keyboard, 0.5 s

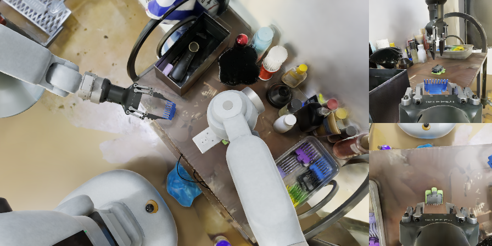R 118 891 143, 8 99 6, -57 0 82, 47. L -53 904 213, 94 23 -24, -28 14 -95, 50. Camera 962, 0 98 19, 100 0 0

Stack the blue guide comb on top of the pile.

R> a15 f3 w4 i7 q19 j2 z14 L> x12
